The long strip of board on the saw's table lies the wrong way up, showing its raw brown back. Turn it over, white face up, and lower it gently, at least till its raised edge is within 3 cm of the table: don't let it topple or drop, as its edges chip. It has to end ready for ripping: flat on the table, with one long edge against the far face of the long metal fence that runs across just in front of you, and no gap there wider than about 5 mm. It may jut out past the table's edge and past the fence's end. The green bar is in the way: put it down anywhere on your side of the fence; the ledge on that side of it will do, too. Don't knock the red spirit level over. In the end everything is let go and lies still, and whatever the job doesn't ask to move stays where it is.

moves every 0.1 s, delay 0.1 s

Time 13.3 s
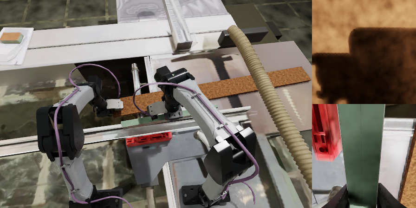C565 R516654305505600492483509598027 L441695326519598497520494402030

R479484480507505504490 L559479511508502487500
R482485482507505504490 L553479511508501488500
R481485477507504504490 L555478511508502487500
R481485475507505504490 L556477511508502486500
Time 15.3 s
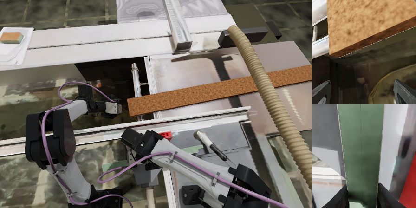C565 R499668264506600497483504598027 L453688334567566534501545411074

R493511504503502505490 L502483510519508492500
R493509505503502504490 L503486508518508491512
R492507505503502505490 L503486508518508491512
R493507504503502504490 L502486507519508491506
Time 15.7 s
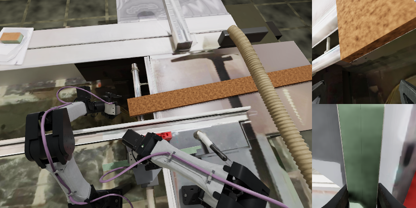C565 R499673264505600498483503599027 L454686336574556538500557418086

R494506504503502504490 L502486506518507491500
R495503503502502504490 L503485507521509490500
R496501503502502503490 L504485508525511488500
R497500503502502503490 L505485507528512486500
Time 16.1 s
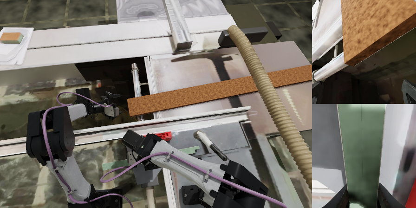C565 R498675265504600498483502599027 L455686337580545540500566425089

R497499502502502503490 L505484506530513485500
R497499502502502502490 L504481505531513485500
R498499502502502502490 L503479505533514485500
R498499502502502502490 L501478504526510489500
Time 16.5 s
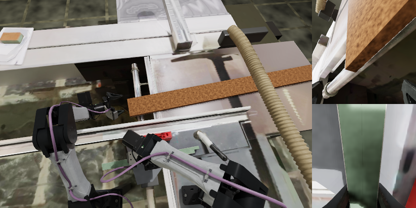C565 R498675265503600498483502599026 L456687338588526540504580440089

R498499503502502502490 L499479502519507493500
R498499503502502502490 L498478501513505496500
R498499502502502502490 L497481502510504497500
R498499502502502502490 L497485501507503498500
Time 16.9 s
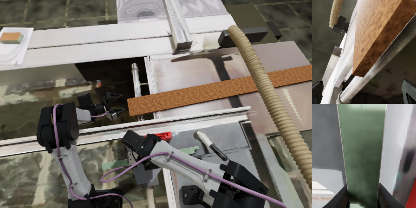C565 R498675265503600498483502599026 L457686339592514538506588452089

R498499503502502502490 L497487501506502498500
R498499503502502502490 L497489501505502499500
R498499503502502502490 L497489501505502499500
R498499503502502502490 L497490501504502499500
